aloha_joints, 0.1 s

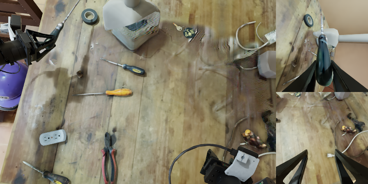R joints -37 87 68 -35 -13 -18, 337 -442 172, 58 -16 -80, -27 -96 0, 67. L joints 1 141 130 -27 42 -56, 636 129 188, 60 -66 -46, 23 -41 88, 36. Camera 385 -163 744, 21 -1 -98, 11 -99 4
[0.016, 2.458, 2.270, -0.475, 0.730, -0.984, 0.36, -0.654, 1.526, 1.179, -0.613, -0.232, -0.314, 0.69]

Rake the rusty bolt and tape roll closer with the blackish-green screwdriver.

[-0.028, 2.499, 2.384, -0.467, 0.679, -1.305, 0.00, -0.654, 1.526, 1.179, -0.613, -0.232, -0.314, 0.69]
